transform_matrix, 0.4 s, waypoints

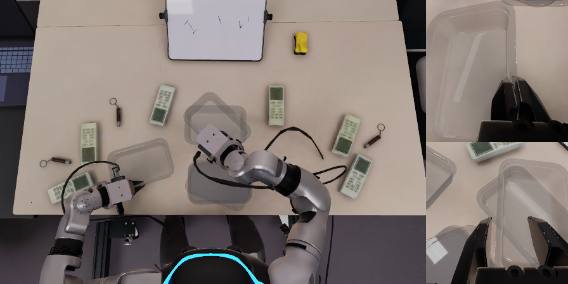R 317 3 95, 55 44 -71, 72 -68 14, 37. L 212 199 30, 30 -65 -70, -95 -26 -17, 3. Camera 153 -13 846, 21 1 -98, -2 -100 -2
right matrix: 0.416 0.723 0.551 0.317 0.590 -0.676 0.442 0.003 0.692 0.141 -0.708 0.095; gripper: 0.037
left matrix: 0.073 -0.952 0.298 0.212 -0.717 -0.257 -0.647 0.199 0.693 -0.167 -0.701 0.030; gripper: 0.003

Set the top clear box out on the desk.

right matrix: 0.401 0.730 0.554 0.325 0.603 -0.666 0.440 0.016 0.690 0.158 -0.706 0.091; gripper: 0.036
left matrix: 0.078 -0.951 0.300 0.210 -0.716 -0.263 -0.647 0.201 0.694 -0.165 -0.701 0.020; gripper: 0.000
